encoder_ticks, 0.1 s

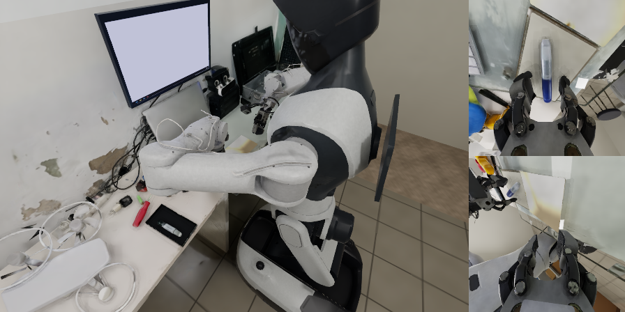R joints -148 8 132 -119 49 12 47, 287 -189 81, 1 71 -71, -9 -70 -70, 37. L joints -5 -59 18 -106 7 3 -62, 345 64 26, 4 -13 -99, -96 -29 0, 49. Camera -45 530 747, 37 -57 -74, -83 -55 1
364,2136,3547,696,2600,2185,2581,37,1985,1375,2253,838,2131,2083,1338,49

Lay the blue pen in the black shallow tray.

364,2136,3547,696,2600,2185,2581,38,1989,1374,2255,839,2133,2081,1340,50
